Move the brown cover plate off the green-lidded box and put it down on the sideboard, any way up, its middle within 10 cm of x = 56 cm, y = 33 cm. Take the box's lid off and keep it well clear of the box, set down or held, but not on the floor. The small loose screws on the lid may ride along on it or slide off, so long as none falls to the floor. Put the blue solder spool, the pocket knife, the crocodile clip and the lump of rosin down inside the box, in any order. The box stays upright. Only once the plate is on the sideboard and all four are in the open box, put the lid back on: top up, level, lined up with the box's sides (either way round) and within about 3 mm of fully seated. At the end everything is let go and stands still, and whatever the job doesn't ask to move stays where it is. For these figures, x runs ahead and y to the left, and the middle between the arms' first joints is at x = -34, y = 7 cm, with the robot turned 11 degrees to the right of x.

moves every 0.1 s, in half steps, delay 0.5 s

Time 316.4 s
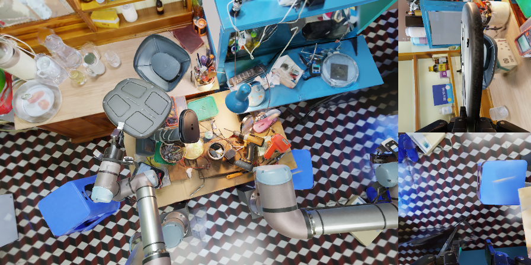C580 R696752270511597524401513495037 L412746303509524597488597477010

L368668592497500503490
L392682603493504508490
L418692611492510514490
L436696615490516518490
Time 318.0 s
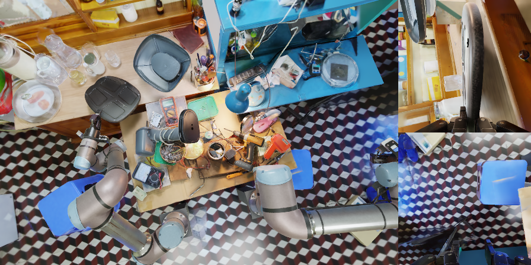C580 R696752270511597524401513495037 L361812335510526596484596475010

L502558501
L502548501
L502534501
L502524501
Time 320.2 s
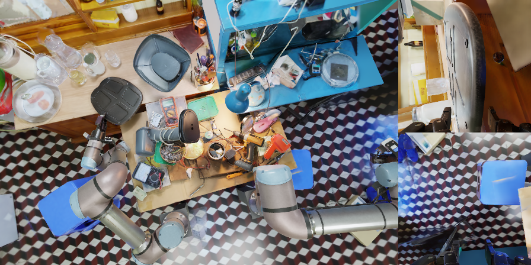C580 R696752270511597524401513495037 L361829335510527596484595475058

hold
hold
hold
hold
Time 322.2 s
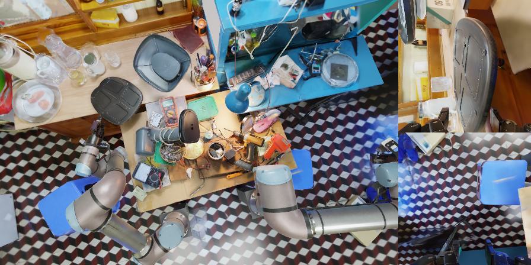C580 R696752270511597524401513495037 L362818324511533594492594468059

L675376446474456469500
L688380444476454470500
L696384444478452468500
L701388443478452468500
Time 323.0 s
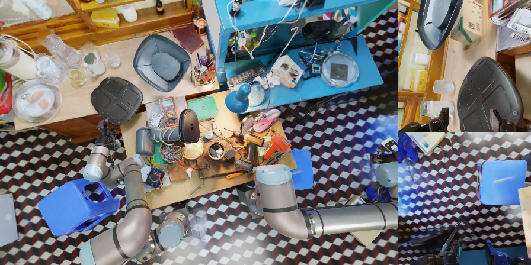C580 R696752270511597524401513495037 L389789315499551586523584451059

L714410449481452471500
L717412452483452474500
L719418459485452475500
L722424464487452475500
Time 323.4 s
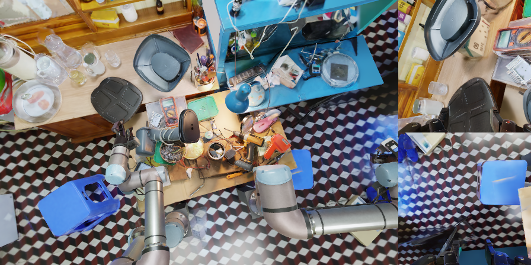C580 R696752270511597524401513495037 L417775308489561579547573450059

L715444473489452476500
L706460481491454474500
L702494494493454475500
L699522504495454474500
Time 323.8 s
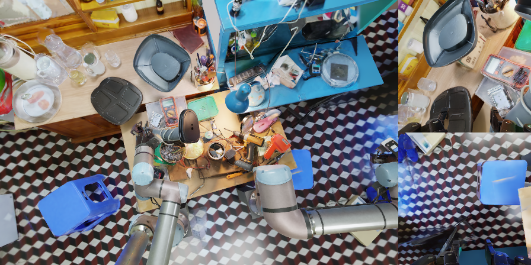C580 R696752270511597524401513495037 L440766303483568571563563455059

L699558518497452474500
L698586528498450472500
L693612539500450471500
L686632548503448470500
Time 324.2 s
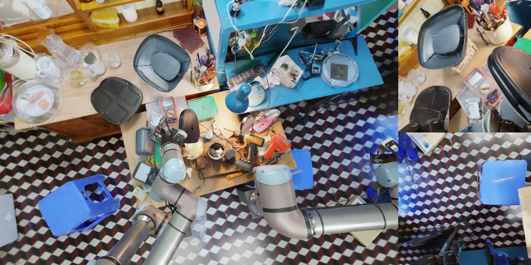C580 R696752270511597524401513495037 L466759300477574563577553466059

L665650554505448470500
L647662559507448469500
L616674560509448469500
L588686562511450470500
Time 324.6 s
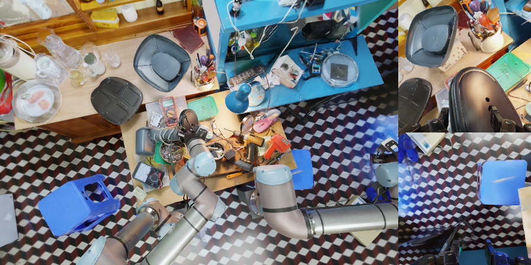C580 R696752270511597524401513495037 L490765302474578556588543481059

L554698562510448474500
L526710560509448478500
L494712555507450483500
L472714550506452487500
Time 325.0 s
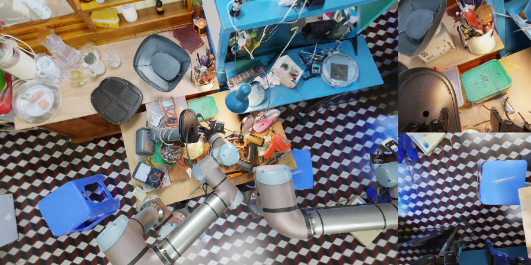C580 R696752270511597524401513495037 L510782308472581552595532502059

L456698541505460491500
L446682534506466493500
L444652527506474495500
L446628521505480497500
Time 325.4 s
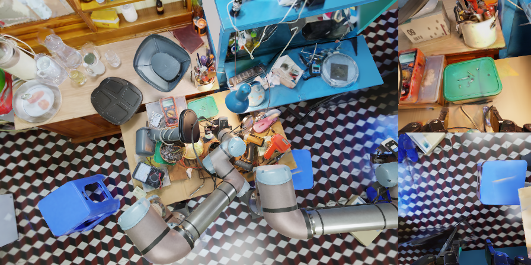C580 R696752270511597524401513495037 L518805316471582549595520524059

L460590515504486499500
L472558508502492501500
L484532504
L491516502
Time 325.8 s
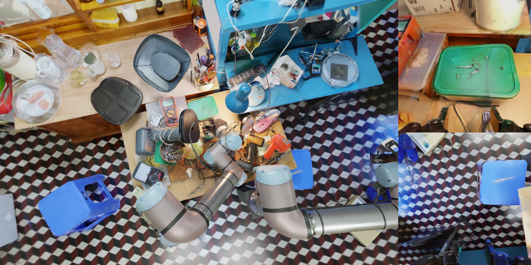C580 R696752270511597524401513495037 L514829321466582545590515541059

L496508501
L498504501
hold
hold
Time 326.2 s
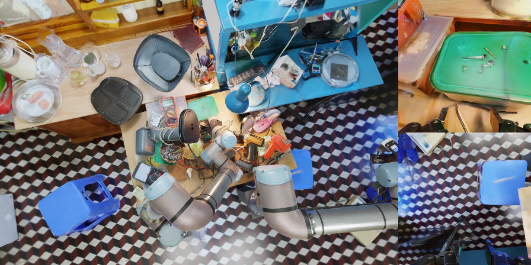C580 R696752270511597524401513495037 L509841323464582544587513547059

hold
hold
hold
L495492515502506501500
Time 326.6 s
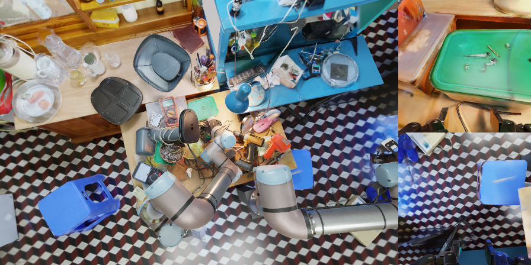C580 R696752270511597524401513495037 L508842324463582544587514547059

L489486528504512501500
L483486543508524502500
L476488553510534503500
L471494556513538504500
L468498559515542507500
L473500548515534507500
L479500535511526505500
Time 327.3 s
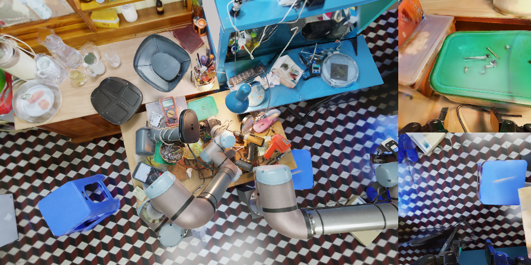C580 R696752270511597524401513495037 L508842325464581545588514545059

L485500521508516502500
L490500512504508501500
L494500505
hold
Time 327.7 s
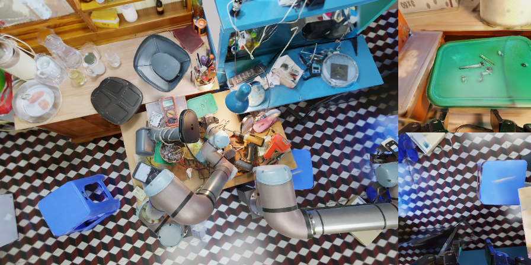C580 R696752270511597524401513495037 L505841332470578554594513533059

hold
hold
L500502500
L499500502
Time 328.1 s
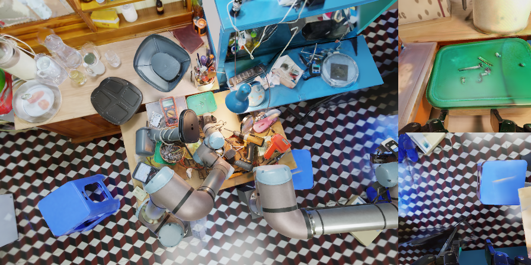C580 R696752270511597524401513495037 L503840335474576560596513525059

L499500502
L501500504
L501500504
L500498506501500502500
L501498504
L498496506500500508500
L499494504498500514500
L501492504497500518500
L501490504496500522500
L501490504495500524500
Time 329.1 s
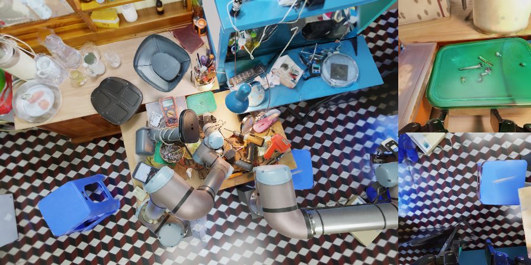C580 R696752270511597524401513495037 L502841336474576560596514525059

L501488504497500524500
L501488504497500524500
L501488504497500522500
L501488504497500522500
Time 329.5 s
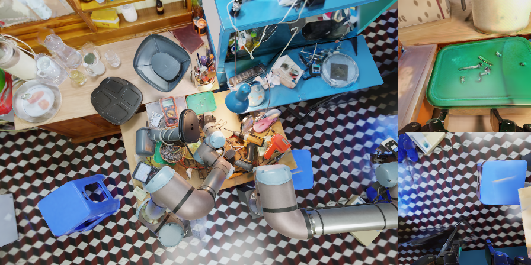C580 R696752270511597524401513495037 L502841336470575559595518524059

L501486504497500522500
L503486505497500522500
L503486505497500522500
L503488505499500516500
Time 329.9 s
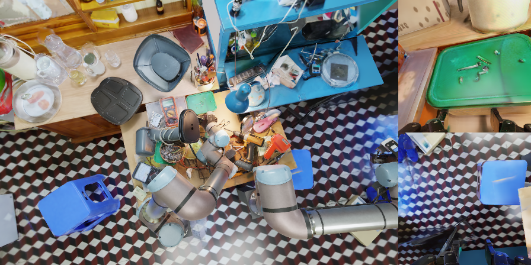C580 R696752270511597524401513495037 L502840336463573557593528524059

L503490505498500512500
L503492505500500506500
L501494504
L501494504
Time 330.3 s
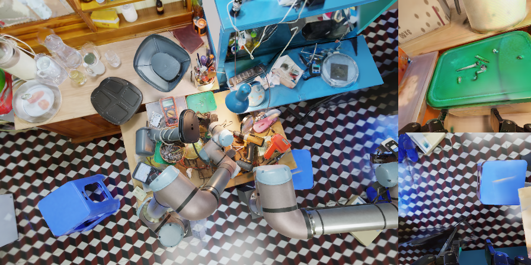C580 R696752270511597524401513495037 L502839336456571556590537523059

L501494504
L501494504
L501494504
L501494504
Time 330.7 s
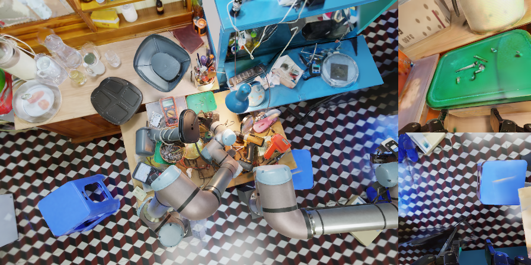C580 R696752270511597524401513495037 L502839336453569555588543522059

L501494504
L501494504
L501494502
L505488491501504504500
L509482478498510508500
L508470480493522517500
L505464483489532522500
L498462491489544530500
L494462500488552534500
L484460504488574547500
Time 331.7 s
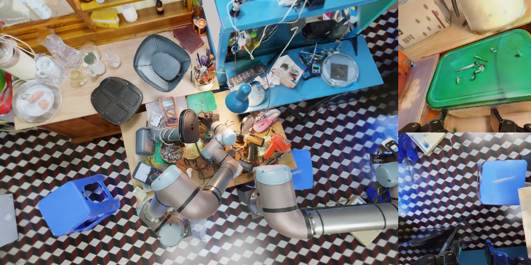C580 R696752270511597524401513495037 L502838336452568555587544522059

L479460506485592556500
L479462506486608567500
L482464503488618576500
L487476500492614575500
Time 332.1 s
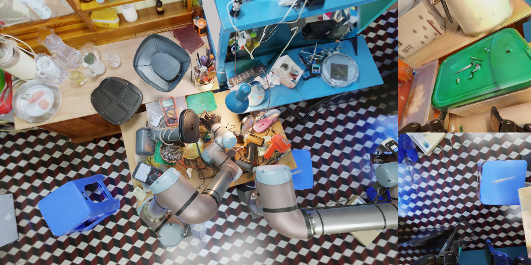C580 R696752270511597524401513495037 L502835334453567558585551510059

L490488497496610574500
L490490493498598568500
L490490491500588563500
L492490491503562547500
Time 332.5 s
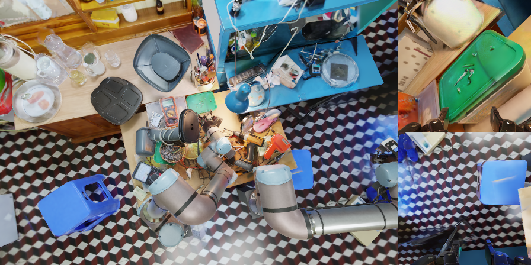C580 R696752270511597524401513495037 L500831335462562569571567479059

L493492494502540530500
L497494497501522517500
L499496498502510509500
L498498499501504504500
